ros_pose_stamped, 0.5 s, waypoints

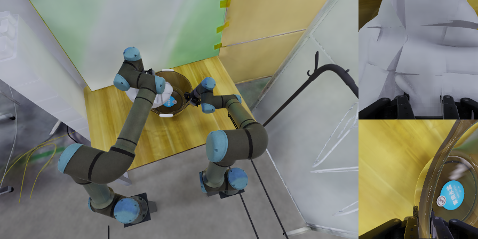R 580 -197 130, 24 28 -93, 61 70 37, 16. L 609 88 324, 1 0 -100, -100 8 -1, 41. Camera -48 39 1250, 41 -11 -90, -26 -97 0
right_pose: {position: {x: 0.5799, y: -0.1969, z: 0.1299}, orientation: {x: 0.344, y: 0.920, z: 0.179, w: 0.066}}
right_gripper: {position: 0.0159}
left_pose: {position: {x: 0.6089, y: 0.0881, z: 0.3239}, orientation: {x: -0.678, y: 0.735, z: -0.002, w: 0.002}}
left_gripper: {position: 0.0408}

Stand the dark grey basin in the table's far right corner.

right_pose: {position: {x: 0.5788, y: -0.1971, z: 0.1701}, orientation: {x: 0.335, y: 0.899, z: 0.265, w: 0.100}}
right_gripper: {position: 0.0003}
left_pose: {position: {x: 0.6088, y: 0.0880, z: 0.3231}, orientation: {x: -0.678, y: 0.735, z: -0.003, w: 0.003}}
left_gripper: {position: 0.0009}
